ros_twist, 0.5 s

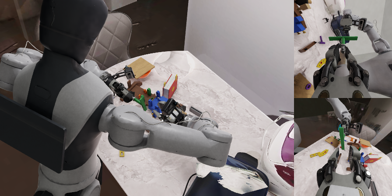R 347 -163 205, 9 99 -5, 96 -8 27, 31. L 360 -20 192, -15 -99 -6, -32 -1 95, 12. Camera -613 -669 1398, 60 35 -72, 50 -87 0

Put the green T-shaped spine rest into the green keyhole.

right_twist: {linear: {x: 0.000, y: 0.000, z: 0.000}, angular: {x: 0.00, y: 0.00, z: 0.00}}
right_gripper: {position: 0.032}
left_twist: {linear: {x: 0.001, y: -0.047, z: 0.008}, angular: {x: -0.12, y: 0.08, z: 0.08}}
left_gripper: {position: 0.000}
